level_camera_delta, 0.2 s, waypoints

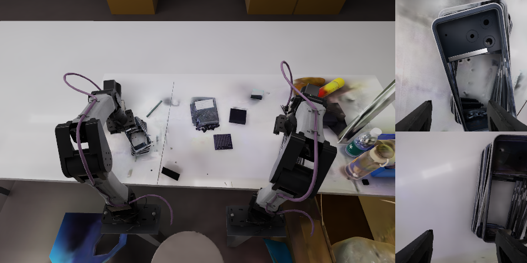R 330 732 451, 5 98 21, 96 2 -29, 55. L -307 766 500, -5 98 18, 94 -2 33, 48. Camera 879, -1 84 54, 100 1 0

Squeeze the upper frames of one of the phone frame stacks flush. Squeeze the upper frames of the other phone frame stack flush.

R512522504498506500493 L499518503497494501499
